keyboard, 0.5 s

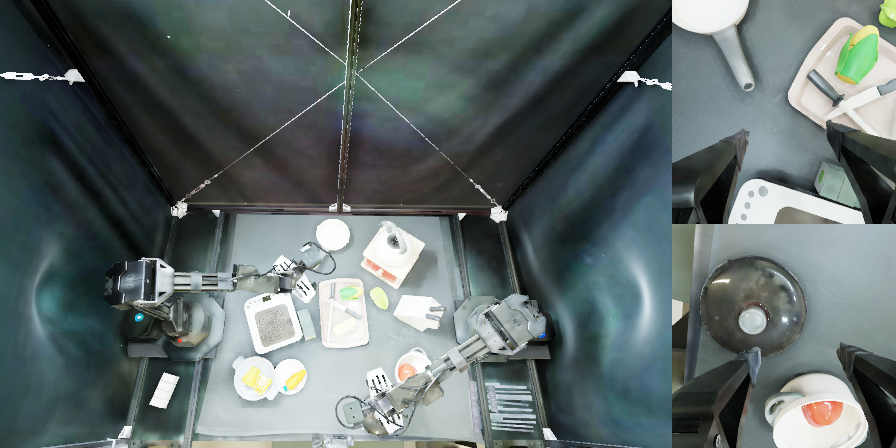R 153 1170 41, -8 100 3, -32 -5 94, 59. L -58 1124 376, 39 85 36, 67 1 -74, 59. Camera 1250, 2 89 45, 100 -3 0

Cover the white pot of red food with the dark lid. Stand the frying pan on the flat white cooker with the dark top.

R> d6 f11 s30 q9 l3 L> d15 f29 w51 k13 q9 j10
